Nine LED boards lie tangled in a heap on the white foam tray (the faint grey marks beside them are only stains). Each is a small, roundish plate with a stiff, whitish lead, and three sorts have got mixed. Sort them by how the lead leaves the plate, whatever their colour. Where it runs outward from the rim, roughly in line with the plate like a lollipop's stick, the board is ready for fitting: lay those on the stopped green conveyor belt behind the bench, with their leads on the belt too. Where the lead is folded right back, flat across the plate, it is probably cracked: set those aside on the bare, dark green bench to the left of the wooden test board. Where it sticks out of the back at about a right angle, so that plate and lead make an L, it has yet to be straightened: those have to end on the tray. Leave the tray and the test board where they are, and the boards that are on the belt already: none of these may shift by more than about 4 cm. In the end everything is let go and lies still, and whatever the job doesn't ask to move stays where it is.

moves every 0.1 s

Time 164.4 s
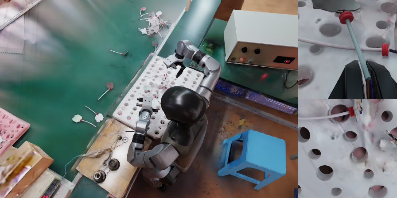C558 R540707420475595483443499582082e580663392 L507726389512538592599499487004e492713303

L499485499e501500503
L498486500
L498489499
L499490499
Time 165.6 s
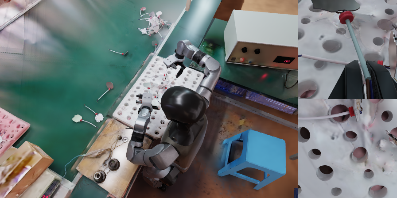C558 R540707420475595483443499582082e580663392 L507719389512539591599499487004e492712305

hold
L484501497499494500500
L470503493499489499500
L462504491498486499500
L460504489498485499500
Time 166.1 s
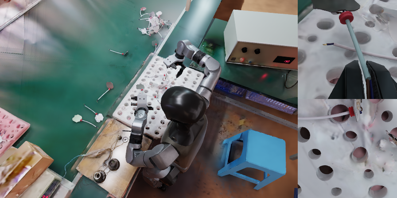C558 R540707420475595483443499582082e580663392 L498719387503540592600499497004e491712303

L460503489498485499500
L459505488498485499500
L458505487498485499500
L458506486498485499500
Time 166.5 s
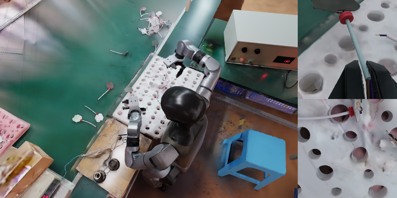C558 R540707420475595483443499582082e580663392 L485720383487541590599498515004e490712300

L458505485498485499500
L472504490499490499500
L472504488499489499500e503503496
L468505486498487499500
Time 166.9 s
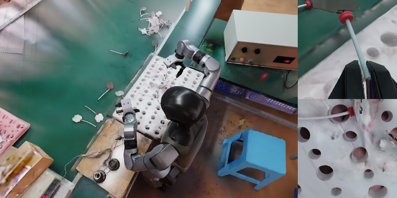C558 R540707420475595483443499582082e580663392 L474721379475543587596497529004e490712297

L459505482498485500500
L470504487498489500500
L470504485498489500500
L467504484498487500500
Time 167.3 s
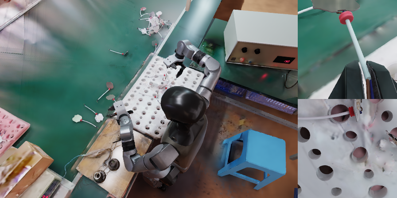C558 R540707420475595483443499582082e580663392 L462722374462544581590497543004e490712296

L461505480498485500500
L473505485498490499500
L472504483499489500500
L467503481499487500500
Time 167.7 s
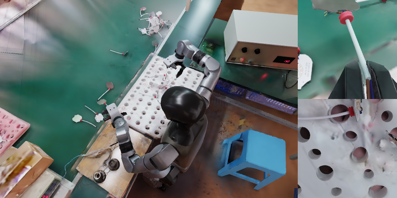C558 R540707420475595483443499582082e580663392 L454723369454546576584497554004e490712295

L461504477498485500500
L472503483498489500500
L472501483499489500500
L468500480499487500500
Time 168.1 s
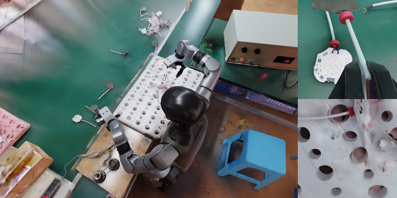C558 R540707420475595483443499582082e580663392 L443725363443548566575497566004e489711294

L462501476499485500500
L460500473498484501500
L461501472498484501500
L462501471498484500500e497497505
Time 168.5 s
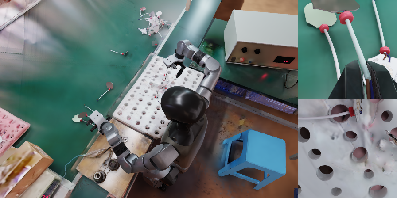C558 R540707420475595483443499582082e580663392 L432726355434550556563497577004e487710295

L462503471499484500500e497497506
L462505470498484500500
L466507473498486500500
L474514482498490501500
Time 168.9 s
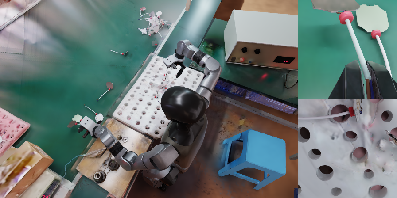C558 R540707420475595483443499582082e580663392 L420728346426552542548497588004e486708297

L482519490499494501500
L486520494499496502500
L491512498
L493509499498500503500
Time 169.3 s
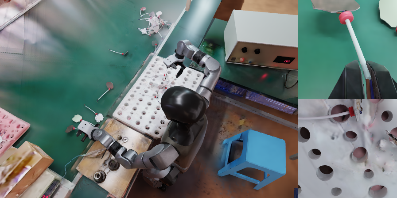C558 R540707420475595483443499582082e580663392 L415735343423552537542497591004e486708299

L495508501
L496508502
L496506501
L496505501
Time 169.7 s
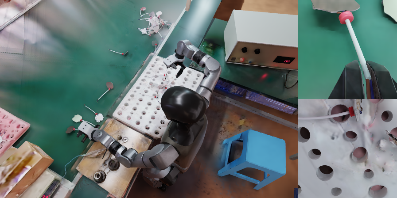C558 R540707420475595483443499582082e580663392 L415738344423552537542497591004e486708300

L496504501
L496504501
L496503501
L497502501
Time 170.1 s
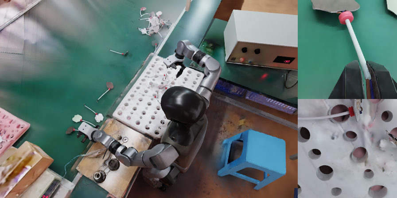C558 R540707420475595483443499582082e580663392 L414741344423552537542497591004e486708301

L498500501499501502515
L499499501499501501515
L499498501499501501510
L499498501
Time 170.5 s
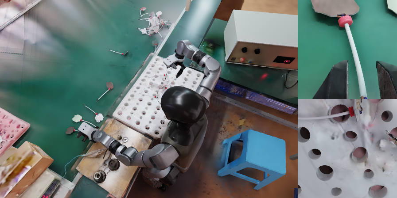C558 R540707420475595483443499582082e580663392 L414741344423552537542497591017e486707302

L499498501
L499498500
L499498500
L499498500
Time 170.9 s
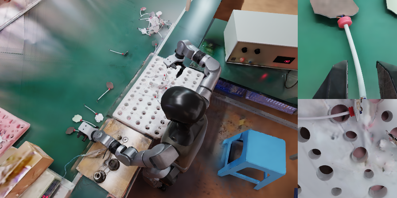C558 R540707420475595483443499582082e580663392 L414741344423551537542498591018e486707302

hold
hold
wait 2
L503487498
L507474497
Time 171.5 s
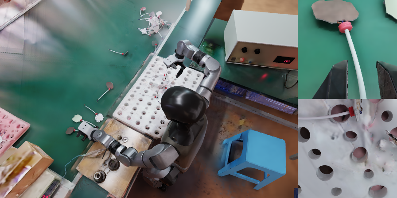C558 R540707420475595483443499582082e580663392 L413740344422551537543499590018e486707301

L510466496500500500515
L512466497501500499515
L510471497501500498525
L508476497501500498518
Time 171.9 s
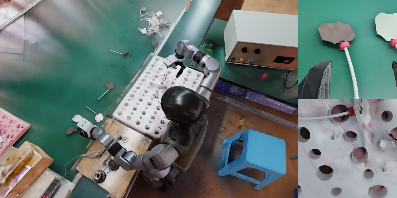C558 R540707420475595483443499582082e580663392 L417726343422550537543500590044e485707297

L506480497500499498526
L505479498501499499518
L505479497501500498526
L505480496501500498518
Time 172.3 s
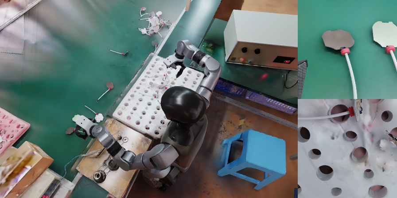C558 R540707420475595483443499582082e580663392 L418718342422550537543501590076e484706297

L504488498501500498509
L503496499
hold
hold
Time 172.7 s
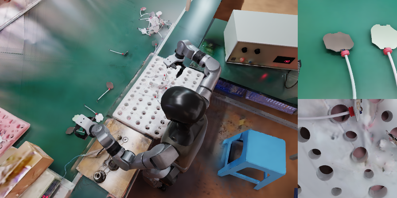C558 R540707420475595483443499582082e580663392 L419716342422551537543501590081e483705297

hold
hold
hold
hold
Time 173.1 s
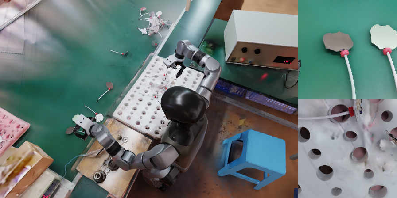C558 R540707420475595483443499582082e580663392 L419716342422551537543499590081e483705297

hold
hold
hold
hold
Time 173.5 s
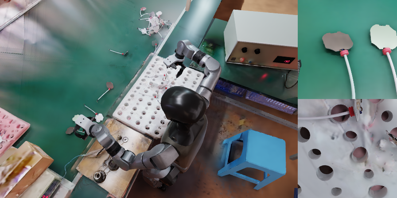C558 R540707420475595483443499582082e580663392 L419716342422551537543499590081e483705297

hold
hold
hold
hold
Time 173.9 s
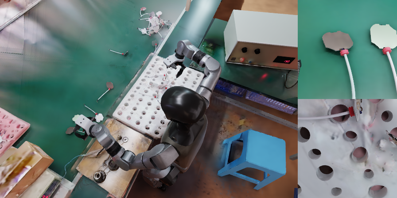C558 R540707420475595483443499582082e580663392 L419716342423551537543499590081e483705297

hold
hold
hold
hold
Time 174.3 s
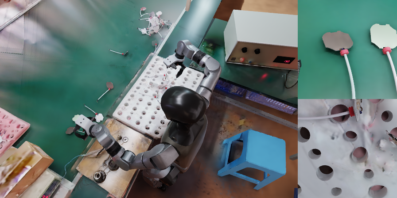C558 R540707420475595483443499582082e580663392 L419716342423551537543499590081e483705297

done
